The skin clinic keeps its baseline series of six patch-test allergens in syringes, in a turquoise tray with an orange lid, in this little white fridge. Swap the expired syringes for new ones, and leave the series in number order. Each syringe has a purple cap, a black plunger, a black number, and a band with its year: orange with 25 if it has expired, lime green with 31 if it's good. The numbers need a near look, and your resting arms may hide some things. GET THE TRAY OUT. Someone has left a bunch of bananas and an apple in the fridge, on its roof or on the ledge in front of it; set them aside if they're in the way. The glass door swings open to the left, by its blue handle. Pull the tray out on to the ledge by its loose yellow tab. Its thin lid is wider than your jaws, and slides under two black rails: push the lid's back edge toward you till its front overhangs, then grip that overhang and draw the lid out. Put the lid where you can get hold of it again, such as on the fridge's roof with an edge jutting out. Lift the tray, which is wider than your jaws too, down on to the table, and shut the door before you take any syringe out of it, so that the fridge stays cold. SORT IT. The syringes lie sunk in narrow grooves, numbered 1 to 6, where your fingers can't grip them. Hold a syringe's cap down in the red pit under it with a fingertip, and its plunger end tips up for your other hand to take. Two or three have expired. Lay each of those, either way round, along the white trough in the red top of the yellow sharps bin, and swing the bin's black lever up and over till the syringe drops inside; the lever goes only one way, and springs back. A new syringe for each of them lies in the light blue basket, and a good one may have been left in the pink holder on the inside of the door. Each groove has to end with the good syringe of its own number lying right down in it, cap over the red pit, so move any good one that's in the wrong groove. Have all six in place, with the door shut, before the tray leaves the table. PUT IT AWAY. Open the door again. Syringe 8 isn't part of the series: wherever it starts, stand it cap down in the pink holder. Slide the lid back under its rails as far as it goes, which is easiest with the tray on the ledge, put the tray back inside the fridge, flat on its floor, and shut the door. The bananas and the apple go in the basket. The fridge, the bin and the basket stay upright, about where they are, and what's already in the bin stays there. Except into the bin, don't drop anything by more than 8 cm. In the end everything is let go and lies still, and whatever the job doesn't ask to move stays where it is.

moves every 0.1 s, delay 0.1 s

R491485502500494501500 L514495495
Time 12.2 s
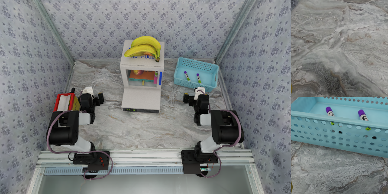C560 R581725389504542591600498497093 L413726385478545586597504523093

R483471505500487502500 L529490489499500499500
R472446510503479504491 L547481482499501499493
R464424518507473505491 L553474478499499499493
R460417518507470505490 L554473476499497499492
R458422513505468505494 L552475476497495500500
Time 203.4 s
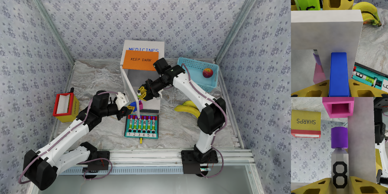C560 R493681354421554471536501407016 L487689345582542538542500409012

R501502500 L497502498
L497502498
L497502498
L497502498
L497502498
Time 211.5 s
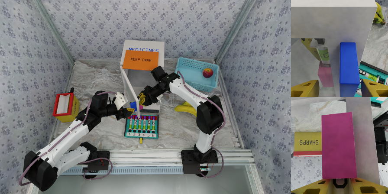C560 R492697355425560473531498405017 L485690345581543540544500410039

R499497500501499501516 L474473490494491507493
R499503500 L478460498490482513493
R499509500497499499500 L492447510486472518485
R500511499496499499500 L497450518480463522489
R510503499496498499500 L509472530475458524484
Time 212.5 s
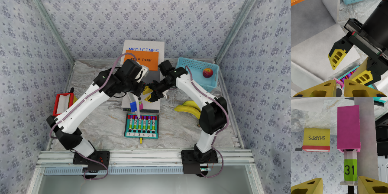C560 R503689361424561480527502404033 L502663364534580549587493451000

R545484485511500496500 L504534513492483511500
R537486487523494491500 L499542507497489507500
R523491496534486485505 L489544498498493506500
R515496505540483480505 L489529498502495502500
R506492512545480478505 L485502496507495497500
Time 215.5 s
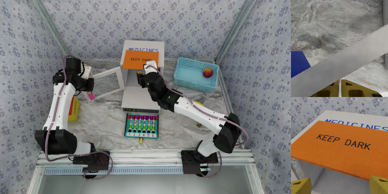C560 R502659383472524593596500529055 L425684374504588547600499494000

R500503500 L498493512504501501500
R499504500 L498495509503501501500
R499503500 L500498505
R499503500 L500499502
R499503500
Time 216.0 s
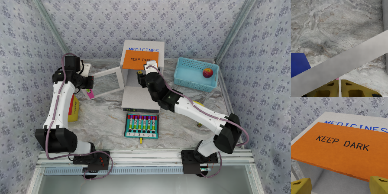C560 R502659383472524593596500529055 L425683377504586550600500493000

R499503500
R499503500
R499503500
R499502500
R499502500
R499502500
R499502500
R499502500
R499502500
hold
R499502500
R500502500
R500502500
hold
R494504502506497488500 L504501488500499500500
R489505504511494476500 L509503476500498500500
R484507506517492463500 L522514467502495499514
R480506508522491456500 L532524460503492498507
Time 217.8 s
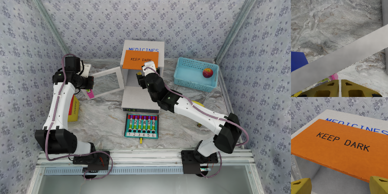C560 R500661383471524593593482534055 L427684373504586551600499493003

R480506509525492452500 L541535458503490498507
R481503510527493450500 L540541461503488498500
R482499510527494451500 L540545463503486498508
R483498510527495452500 L538546464504485498506
R483499509526497454500 L538545465505485498508
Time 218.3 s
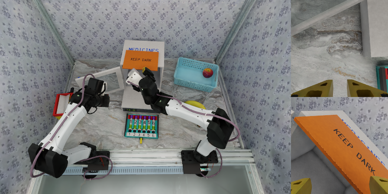C560 R492666385469516594558425532055 L450701356507586550600497492014

R483502508525498455500 L538545465505486498506
R483504508523499458500 L534541469505487499508
R484505507522500462500 L530539472505488499505
R488503510518501471500 L522536477504489501505
R490502513516501478500 L516533479503490502500
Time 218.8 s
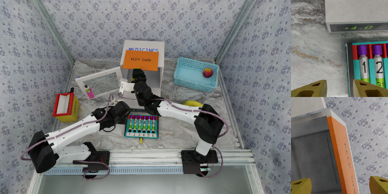C560 R484670387468508594511401512055 L470718341507586550600496492025

R494499518512502487500 L507525485503491503500
R497496522510502494500 L502521488503493504500
R498492524508502499500 L494515493503494504500
R500485526507502503500 L488510497503495504500
R499480525507501505500 L485507499503495505500
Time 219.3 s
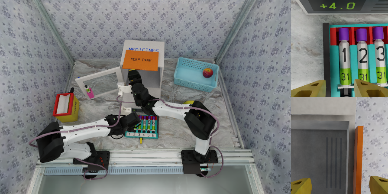C560 R482675392470506595495400505055 L477724337507586551600495495026

R497480521506500505500 L484506499503496505500
R496483515505500505500 L484506498503496506500
R496486511504499504500 L484507498502496506500
R497488509504499504500 L486505498502497505500
R497488508504500504500 L489503498501498504500
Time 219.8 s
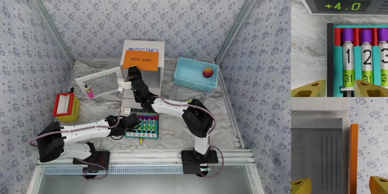C560 R482673395470504595497400503055 L475726337503585553600497498026

R498488508504500504500 L492502498500499503500
R498488508504500504500 L495500498
R499489507503500503500 L497500498
R500491505502500502500 L497500498
R499495502 L498500498
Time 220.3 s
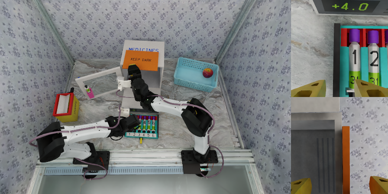C560 R481671397470500596500400500055 L474726337501584554600499499026

hold
R499502500
R499503500
hold
hold
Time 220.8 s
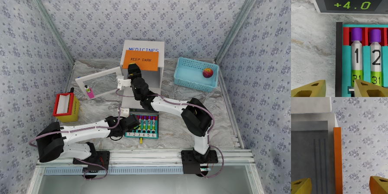C560 R481670398470500595500400500055 L473726337501585553600499499026

hold
R500501499500500500460 L501508504
R500501499500500500460 L502516508501501499500
R500501499500500500463 L502521510
R500501500500500500483 L505522512
R500501500500500500495 L508518512501502497500
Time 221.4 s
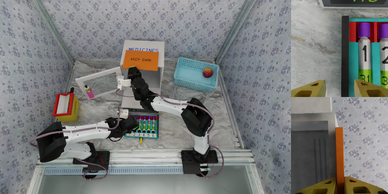C560 R481670398470500595500400500006 L471731337499585553600502499026

R500500499500500500495 L510516510501502497500
R500500499500500500495 L510514507500502497500
L509514506500502498500
R500493495 L508510505500502498500
R501485491 L508506505500502497500
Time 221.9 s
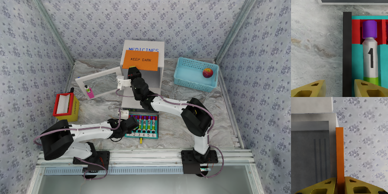C560 R481670398470500595500400500006 L471736338499585553600502499026

R502481474500502500495 L508504505500501497500
R503478457500503500495 L507503504
R504477435 L506503504
R510478423500502501495 L506504504
R531482429500503502495 L505503503
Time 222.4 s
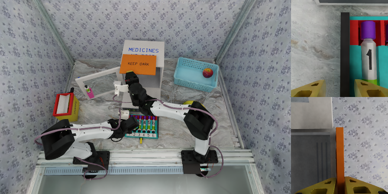C560 R477668378466501594498400501006 L472736339500584554600500499026

R549488439501505502495 L504503502
R567496449500507502495 L503501501
R574500454501507503495
R574501455501506504495
R573502455501505504495
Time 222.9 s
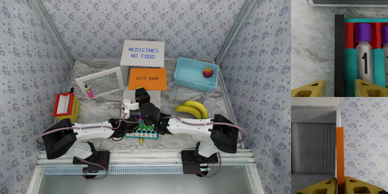C560 R500670358466502594496400501006 L473737339502585553600499498026

R567504460501504504495
R562509464501504502495
R553515473500504500495
R546519478499504498495
R536518484499504497495
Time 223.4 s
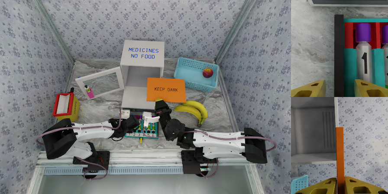C560 R518671346466499594502400499006 L473737339502585553600499498026

R530516487499503497495
R520513492499503497495
R515511496499503497495
R510510498499503497495
R509510498499503497495
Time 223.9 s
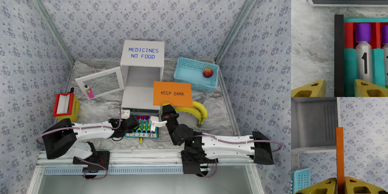C560 R524673343466498594503400499006 L473737339502585553600499498026

R509509498499503497495
R509509499499502497495
R508507499499502497495
R505504500
R502502500
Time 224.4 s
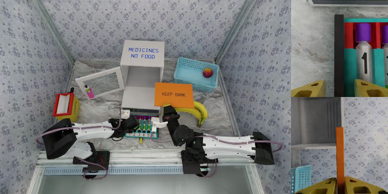C560 R526675343468500595500400500006 L473737339502585553600499498026

hold
hold
hold
hold
L500500499500500500474
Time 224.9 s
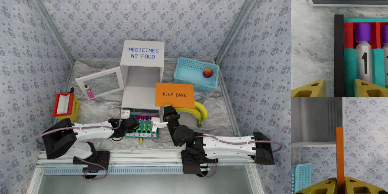C560 R526675343468500595499400500006 L473737339502585553600499498026

L500500499500500500474
L499500499500500500491
L499500499500500500492
L498492499499500501492
L497483498499500502492
L494471494
L490461491500500502492
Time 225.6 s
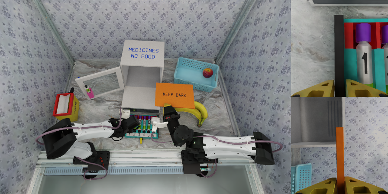C560 R526675343468500595500400500006 L472735338500586551600502498009

L488450485
L491442483503500497492
L498442492504500494492
L501446501505499492492
L502457516505500494492
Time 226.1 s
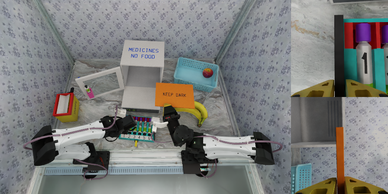C560 R526675343468500595499400500006 L467720332498587549600505494009

L504464526505502495492
L508468539505503494492
L515470547506504493492
L520475556507504492492
L525477562508504491492
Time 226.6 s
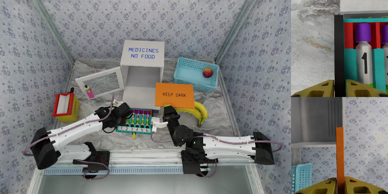C560 R526675343468500595499400500006 L463715343494588546600509496009

L528477568509504489492
L530475572511504488492
L529471585516500487492
L530471601522497487492
L532474613528495486492
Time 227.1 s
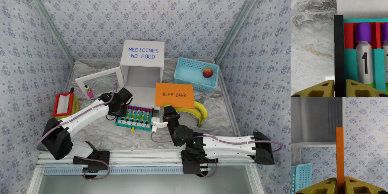C560 R526675343468500595499400500006 L464715350495596526599508488009

L533475625535494485492
L534485626540493485492
L535493629543492484492
L534498628543492485492
L534504628543492485492
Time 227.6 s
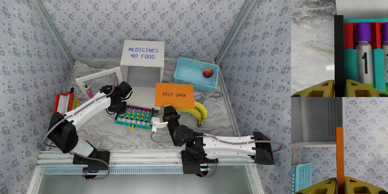C560 R526675343468500595499400500006 L464714350494598521599508487009

L534507628543491485492
L534510627543491485492
L534513627543491485492
L534516627542491485492
L534516627543491485492
L534516627543491485492
L534516627543491485492
L534516627542491485492
L533516627542491485492
L534516627543491485492
L533516627543491485492
L534516627543491485492
L532518613543490485492
L530519600543489485492
L529521585543489485492
L528523570543489485492
L526525555542489485492
L525527540542489485492
L523528528542489485492
L522529516542489485492
L521529506542489485492
L520529496542489485492
L519529487541489486492
L519529479541489486492
L518528471541490486492
L517528462541490486492
L516522458541491486492
L515517454540491487492
L513506464535491487492
L515468498520490487492
L520444531521485483492
L520439529518489484492
